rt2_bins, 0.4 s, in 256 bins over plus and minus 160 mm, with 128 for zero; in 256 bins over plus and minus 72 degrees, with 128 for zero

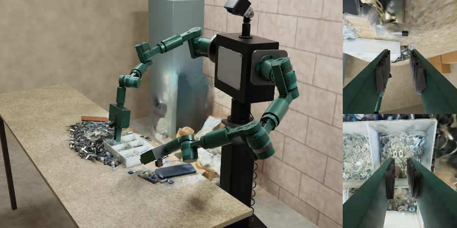R 579 -131 65, 15 8 -99, 21 -98 -5, 16. L 528 202 94, 35 -74 -58, 91 42 2, 26. Camera 947 1676 862, -32 -88 -34, -94 34 0

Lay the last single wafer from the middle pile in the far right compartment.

0 127 128 138 128 128 128 203 128 128 128 128 128 128 171
